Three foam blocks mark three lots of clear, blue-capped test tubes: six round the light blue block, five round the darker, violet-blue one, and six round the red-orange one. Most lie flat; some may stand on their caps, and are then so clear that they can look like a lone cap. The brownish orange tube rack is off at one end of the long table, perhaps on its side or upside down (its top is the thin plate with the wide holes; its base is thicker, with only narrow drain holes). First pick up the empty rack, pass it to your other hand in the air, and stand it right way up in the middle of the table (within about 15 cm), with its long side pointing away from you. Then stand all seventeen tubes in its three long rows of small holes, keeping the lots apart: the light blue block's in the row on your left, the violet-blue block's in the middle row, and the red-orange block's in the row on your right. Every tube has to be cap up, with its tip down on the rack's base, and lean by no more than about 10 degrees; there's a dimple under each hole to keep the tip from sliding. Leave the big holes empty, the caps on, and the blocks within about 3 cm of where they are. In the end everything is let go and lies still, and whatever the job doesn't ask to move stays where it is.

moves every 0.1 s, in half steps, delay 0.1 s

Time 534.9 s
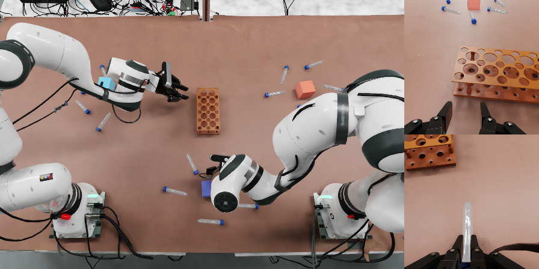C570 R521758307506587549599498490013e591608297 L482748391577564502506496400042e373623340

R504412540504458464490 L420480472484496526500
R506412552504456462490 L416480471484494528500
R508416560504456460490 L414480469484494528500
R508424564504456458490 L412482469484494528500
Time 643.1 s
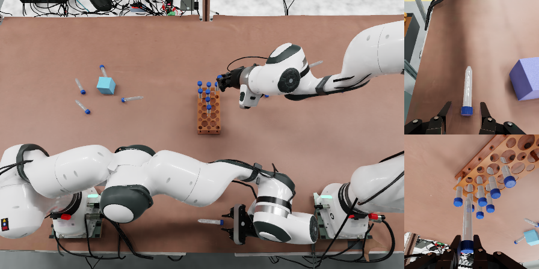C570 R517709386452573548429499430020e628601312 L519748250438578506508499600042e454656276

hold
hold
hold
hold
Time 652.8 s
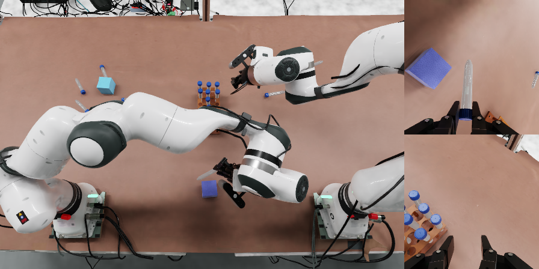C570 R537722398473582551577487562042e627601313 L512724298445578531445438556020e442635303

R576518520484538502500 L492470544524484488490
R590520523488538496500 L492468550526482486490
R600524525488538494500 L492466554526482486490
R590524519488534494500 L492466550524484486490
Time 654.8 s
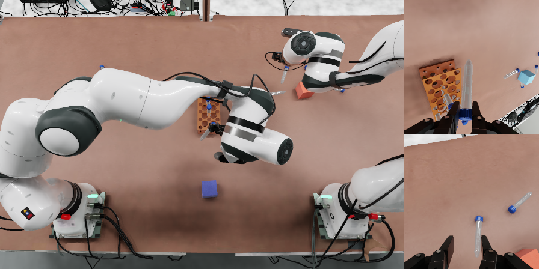C570 R595726420521585548595493471042e632600311 L509712337452573549415448496020e430621308

R570572532494534494500 L494472550524484480490
R564574530494532494500 L494472544522486482490
R566578534496532494500 L494474546522484480490
R570580536498534492500 L492474546524482478490
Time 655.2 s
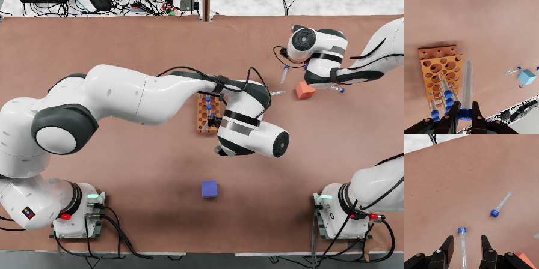C570 R606729424531584545588493453042e633601314 L508710344454572553412455485020e428620309

R560574530496528492500 L494476538522484480490
R562578532498532492500 L494478538524484480490
R560580530500536492500 L496480538526484478490
R546574524500528492500 L496482530522486482490
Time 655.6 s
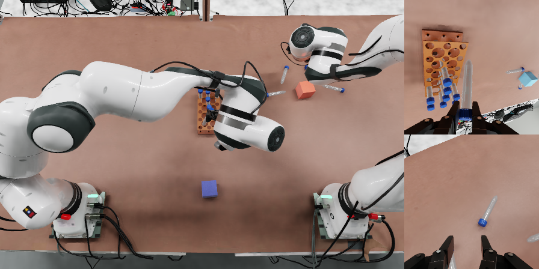C570 R616732429540582541578494437042e633605319 L507709351456571556410465474020e426618309

R542578522500528490500 L496484528522486480490
R538578518500528490500 L496484526522486480490
R538574516500528490500 L498484524520486480490
R532576514500526490500 L498486520520486480490
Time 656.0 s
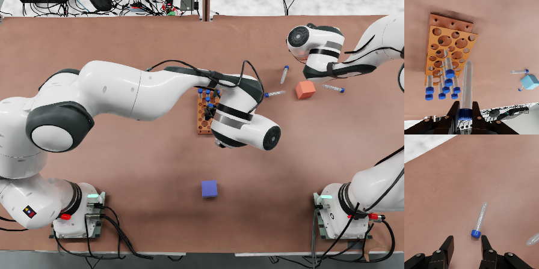C570 R623736432548579538565496424042e632608324 L507710355458569559410475465020e425618309

R528574510500524490500 L498486518518486480490
R524572508498522490500 L498486514518488480490
R520570504498518490500 L498486512516490482490
R514566502494512490500 L498484508514492486490
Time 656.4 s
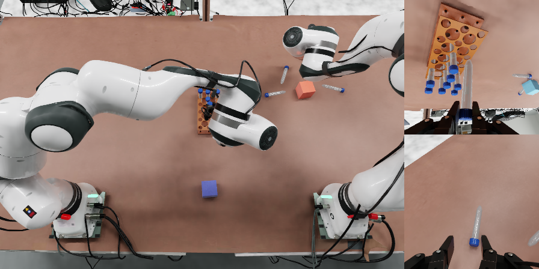C570 R627738434555576535554500416042e631612327 L506711358460568561411485458020e425617310

R514568500496516490500 L500484506516492486490
R514568498500520488500 L500486506518490482490
R514572498502524488500 L502490506520488480490
R510570496498518490500 L500488504516490484490
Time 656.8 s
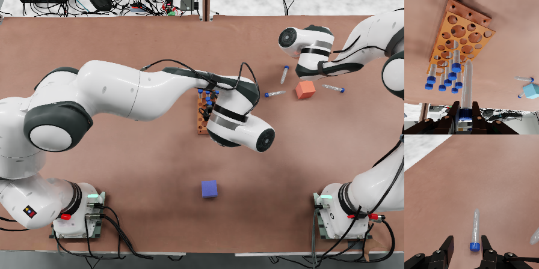C570 R628740435560573533545503411042e629614330 L506712359461567563412493454020e424617309

R508566496494510492500 L502484504512494488490
R508562494490504492500 L502480502508496492490
R510558492488500494500 L504476502508498494490
R510556490488500494500 L504476500506498494490
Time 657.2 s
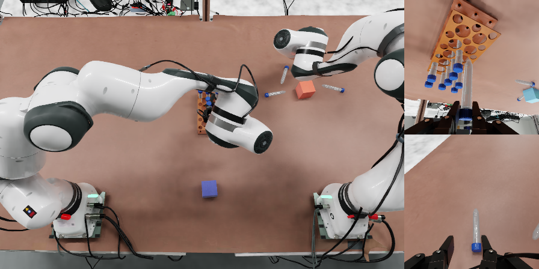C570 R628741436563571531539506408042e627617332 L506713359462566564413497451020e424617309

R508556488486500494500 L504478500506498494490
R506552490488498494500 L502480500506498496490
R502544492488498496500 L502486498
R500530494492496498500 L500494498
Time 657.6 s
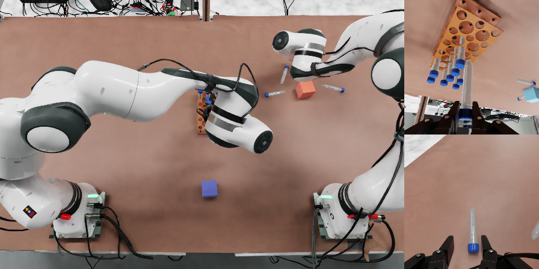C570 R630746435565570529538503408042e627619334 L506710359463565566413500450020e424616309

R498514498494496498500
L500504498
R498490498 L498504500
R498490496
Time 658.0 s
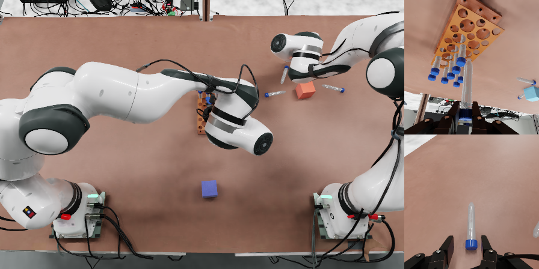C570 R630749435565571527539499408042e627622336 L506710359463565567413501450020e424615308

R500492494
R502494494
R502494494
R504494494
R504494494
R504494494
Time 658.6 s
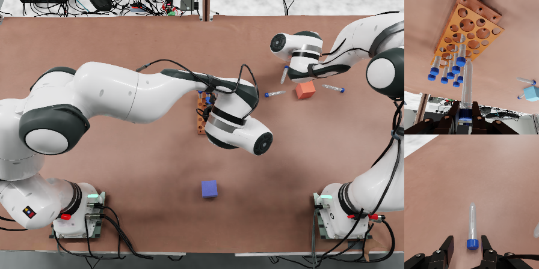C570 R629749436565570528540499408042e627622336 L506710359463565567413501450020e424615308

R502496494
R502498492
R502500492
R502502494
